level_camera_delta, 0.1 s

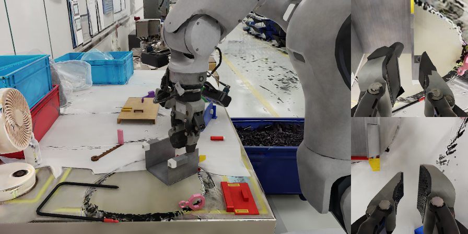R -27 273 758, -40 86 -30, -62 -2 79, 14. L 26 318 610, -1 100 0, 62 0 -78, 15. Camera 400, 0 38 93, 100 0 0

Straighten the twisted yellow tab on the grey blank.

R500500500500500500501 L501511500500500499501
